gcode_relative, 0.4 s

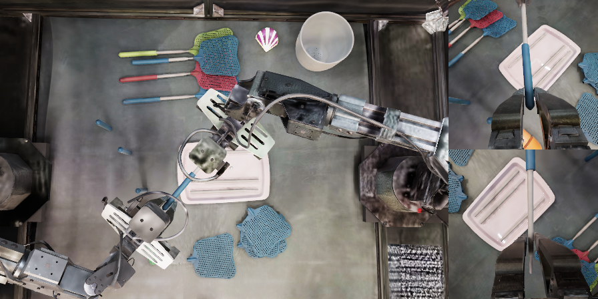R 86 -33 163, -21 20 -96, 65 76 2, 7. L -40 75 158, 54 -48 -69, -66 -75 1, 11. Camera 0 -9 854, 10 -4 -99, 1 -100 4

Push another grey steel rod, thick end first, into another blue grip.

T1 G91 G1 X-18.4 Y11.8 Z-1.5 A9.8 B-8.0 C-0.5 S0.0
T2 G91 G1 X0.0 Y0.2 Z0.1 A0.0 B-0.2 C-0.1 S0.0
